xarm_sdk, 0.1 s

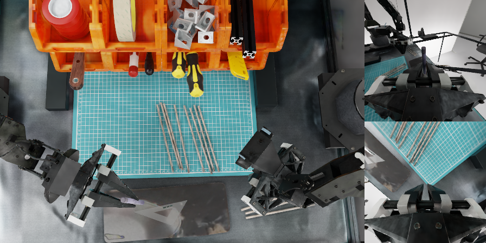R -148 -194 50, 17 24 -95, 75 -66 -3, 11. L -196 74 142, -44 -88 -18, -89 45 0, 7. Camera -167 8 791, 19 -5 -98, -3 -100 5
right.set_servo_cartesian([-148.1, -194.3, 50.2, -178.1, -17.3, 48.3])
right.set_gripper_position(164)
left.set_servo_cartesian([-195.6, 74.5, 142.2, -179.4, -79.8, -117.2])
left.set_gripper_position(110)

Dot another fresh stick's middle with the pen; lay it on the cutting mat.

right.set_servo_cartesian([-154.3, -223.5, 48.3, -178.9, -17.9, 60.6])
right.set_gripper_position(146)
left.set_servo_cartesian([-195.6, 74.5, 142.2, -179.4, -79.9, -117.2])
left.set_gripper_position(0)
